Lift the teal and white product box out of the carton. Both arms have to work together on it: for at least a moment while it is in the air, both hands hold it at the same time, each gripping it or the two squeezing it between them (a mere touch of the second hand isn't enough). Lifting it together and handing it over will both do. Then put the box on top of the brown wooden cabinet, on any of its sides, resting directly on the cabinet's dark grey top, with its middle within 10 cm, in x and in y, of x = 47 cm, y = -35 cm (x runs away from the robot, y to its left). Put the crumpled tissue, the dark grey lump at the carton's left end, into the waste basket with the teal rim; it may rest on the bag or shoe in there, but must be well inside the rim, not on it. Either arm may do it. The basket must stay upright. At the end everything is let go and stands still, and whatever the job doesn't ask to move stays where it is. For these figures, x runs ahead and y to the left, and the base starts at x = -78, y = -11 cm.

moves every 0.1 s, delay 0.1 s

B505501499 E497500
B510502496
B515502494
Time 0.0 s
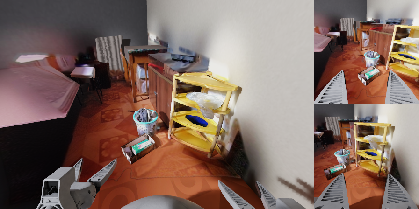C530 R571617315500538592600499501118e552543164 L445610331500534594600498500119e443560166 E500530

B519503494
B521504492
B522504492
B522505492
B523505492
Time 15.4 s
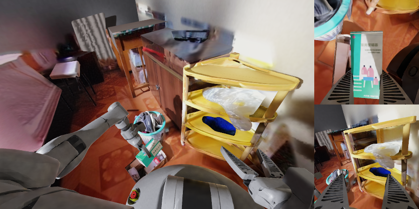C539 R558612313495529596598522499118e539556155 L462686355534593484572463441076e411571301 E514541

R468496518503493506500 L518445494495491483490
R468496519503493506500 L519443493496492483490e475480485
R469496518503494506500 L520441492498494483490e474481481
R469496518504494506500 L515439496501494485490
R469496518503493506476e508525513 L515450493503496487490
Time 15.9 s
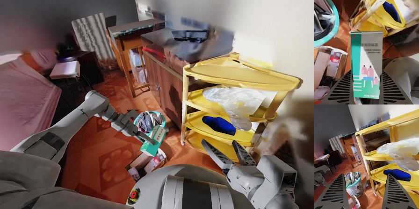C539 R542610322481523596594532511118e541567160 L475653355565575488563439452076e400564294 E514541

R469496518503493506476 L512462493505498489490
R469496518503493506491 L513474492506500491490
R469497518503493506500 L514480493508500493490e489500476
R469496519502493506500 L513484496511500495490e488501471
R470495519502494506500 L508490498515500497490
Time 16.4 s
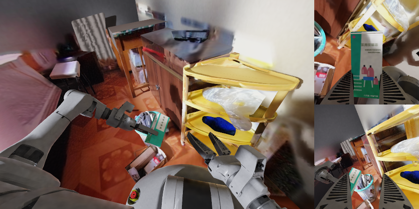C539 R527609330468516593588541524093e543579168 L481637356575566501555438443076e393564280 E514541

R470495519502494506500 L507495496518500498490
R470495518502493505500 L506498494520500500490e489507452
R470495518502493505500 L502499493521500503490e490504449
R469495519502493505500 L501496490522499504490
R469495519501493505500 L501491489522498505490
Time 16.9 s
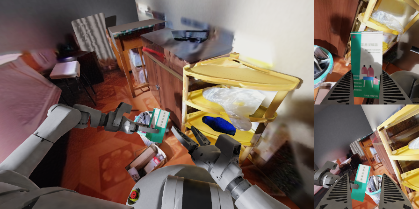C539 R510607340455510589580548536093e543590180 L482631358573561531557471424076e389567256 E514541

R470494519501493505500 L502485487521498505490
R474495516501494504500 L502480487518498505490
R477495514501495503500 L502478488516498504490
R482496510501496503500 L502482491512498503490
R487496507501497502500 L502486492508498502490
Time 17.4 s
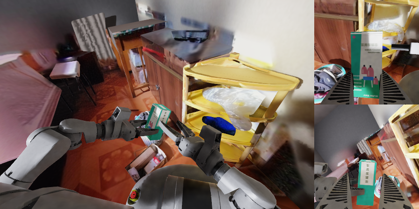C539 R499606346447506585574552543093e542596189 L482622355567555550561497421076e389568237 E514541

R493498504 L500492496504499501490
R497498501 L500497498
R498499500
R498499499
R498499499
R498499499
R498499500
hold
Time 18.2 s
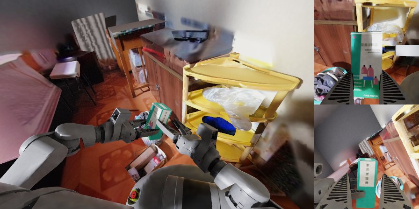C539 R498606347446505584573552544093e542597192 L482620353566554552562500421075e389568232 E514541

hold
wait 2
R495501509499500501500
R490503518
R488502523
R489502524499501500500
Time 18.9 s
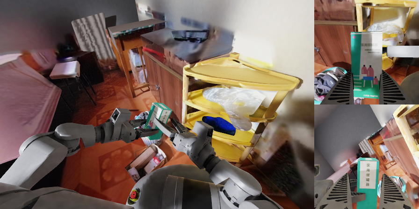C539 R493606352445505584572554544093e540598196 L482620353566554552562500421075e389568232 E514541

R492502519
R495502514
R498502508500501499460
R501500505500501499460
R499498501501500500474
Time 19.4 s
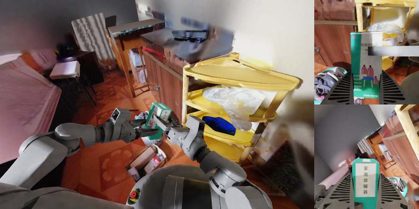C539 R491608358447507584573554542067e538600202 L482620354566554553562501422075e389568232 E514541

R499498500501500500483
R500498500501500500483
R500498500500500500483
hold
hold
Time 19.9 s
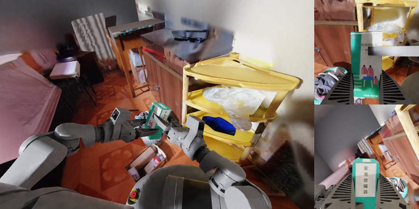C539 R491608358447507584573554542067e538600202 L482620354566554553562501422075e389568232 E514541

hold
hold
L501501499499500500525
L501501499499500500525
L501501499499500500521
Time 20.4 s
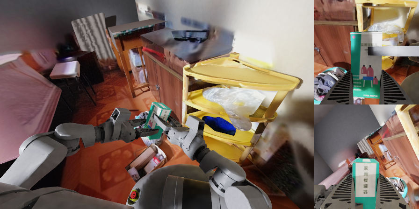C539 R491607358446506584573554542067e538600202 L482620353566554552562500422096e389568232 E514541

R501502500 L499500501
hold
hold
hold
R502495502502500499490 L493495496
R503488504503500499490 L486490490
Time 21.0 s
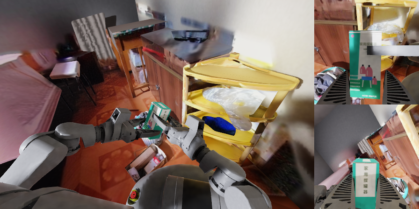C539 R491607358446506584573554542067e538600203 L481619353566554552562500422099e389567231 E514541

R505473508507500497490 L477492482498500502500
R506462510509500496490 L470494477497499504500
R507447513513500494490 L469516478493497506500
R508436516515500493490 L471536481490496507500
R509430517516501493490 L472544488490496509500
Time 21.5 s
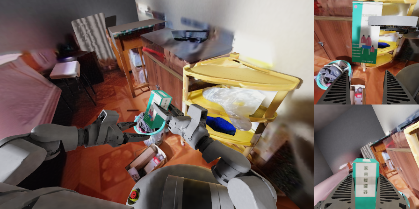C539 R494586364447495585576541550067e540602209 L468622345560563549564499423099e388561224 E514541

R509430517516502493490 L473547492490496510500
R511432519516503493490 L476548493491497510500
R513432522516504493490 L476547495492497510500
R516434527515505493490 L476546496492496509500
R519435531514506494490 L476545497492496509500
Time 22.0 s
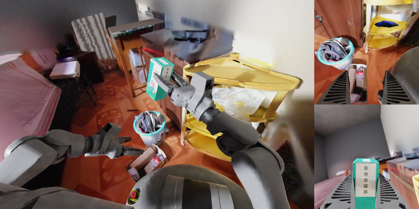C539 R500553374450479584582518554067e544605226 L457646340546579541569497428099e386559231 E514541

R525444539511508494490 L476544498493496510500
R529450545509510493490 L475544499493496510500
R532459551507511494490 L475544499493496510500
R534465554505511494490 L475543500494496510500
R536475558502511495490e514484555 L476542501495496510500
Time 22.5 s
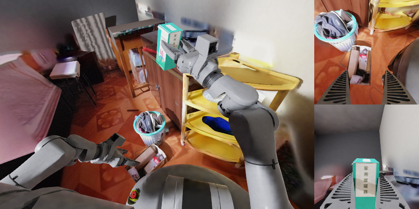C539 R514532397461472588591502541067e547602251 L446670337530590531574499433099e386563242 E514541

R536481559499510495490e516481553 L476543502495496509500
R536489560497510495490 L478543504495496509500
R536492561496510496490 L478544506496496510500
R536494561495509497490 L482543510497497509500e511517531
R537494561495509497490 L485544512497497509500e514518532
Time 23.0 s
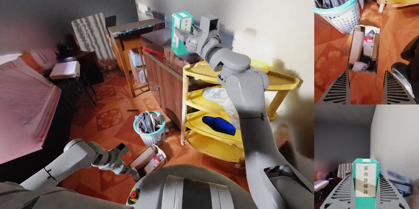C539 R531530427474481595597498526067e551591274 L436695334513597522578504437099e391572254 E514541

R536493558494509497490e513464543 L489541516498498509500
R535492555494509497490e513461540 L493539519499498509500
R533494545495508497490 L496531518500499508500
R529497536496507498490 L498525516500500506500
R521504526497505499490 L498517512500500505500
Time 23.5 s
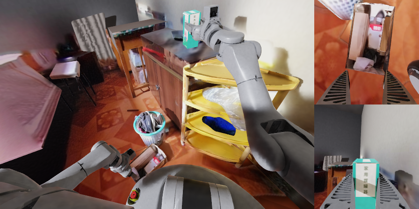C539 R547531452487492599599496513067e555576290 L433715338498598517577512438099e399581267 E514541

R517509519498504499490 L499511511501500503500
R511512512 L500505506
R506512507499502500490e508500501 L500501504
R504510504e509502500 L500500503e498496505
R504507502 L500500503e498496505
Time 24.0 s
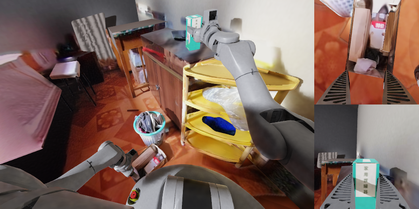C539 R550538458490496599599497510067e557572294 L433718339496598517577514438099e402584270 E514541

R503502501 L498499504
hold
hold
hold
hold
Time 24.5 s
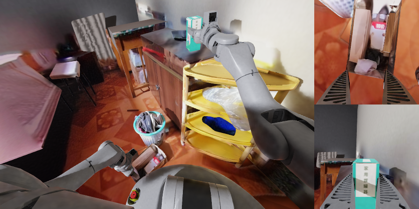C539 R550538458490495599599497510067e558572294 L432718341496598518577515438099e402583271 E514541

hold
hold
hold
hold
R501500499500499500538 L498510503500501501500
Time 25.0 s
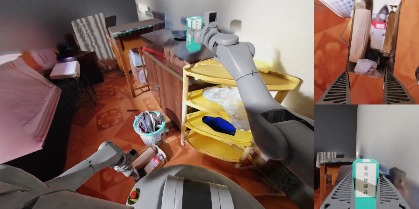C539 R550539458491495599600496509067e558573293 L432718340496598518577515438099e402584272 E514541

R501500499500499500538 L497519506
R501499498500500500527 L497523509
R500499498500500500505 L499524509
R501499487 L501523507
R502499476 L501521508
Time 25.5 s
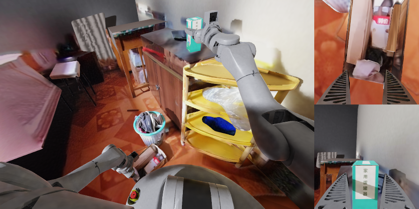C539 R551537456490494599599496510102e558575291 L431730342495598518576516437099e406586276 E514541

R505500460 L501517507
R507500449 L501514506
R508501448 L502511504
R508501451 L502509503
R507502462 L502505502501500500495
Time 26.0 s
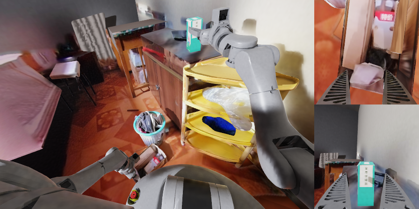C539 R553534433490494599599496510102e560586282 L430737344495598518576516437099e411589279 E514541

R506502472 L502502501501500500495
R504503485 L501501500500500500493
R502503495 L500501500500500500493
R502503499 L501500500500500500493
R502502500 L501500500500500500493
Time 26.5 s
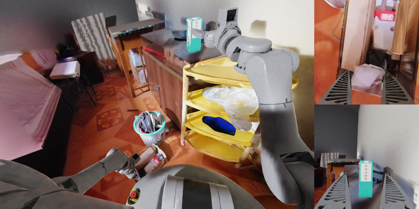C539 R553534426490495599599496510102e561591277 L431738345495598519576516438089e412589280 E514541

R502502500 L501500500500500500493
R502501500 L500500499500500500493
L499500499500500500493
L499500499500500500495
L499500500500500500495
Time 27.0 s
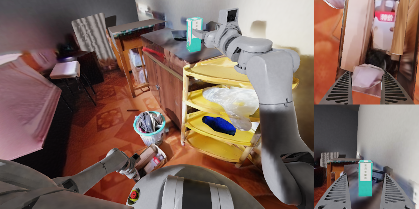C539 R554535426490495599599496510102e561591277 L431738345495598519576516438085e412589279 E514541

L500500500500500500507
hold
L500494500
L500488500
L499479499
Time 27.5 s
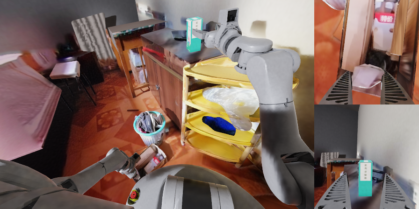C539 R554535426490495599599496510102e561591277 L431735345495598519576516437085e410588279 E514541

L499472498
L498458498498501500500
L497447498497502499500
L498438502494503497500
L500435503491505495500
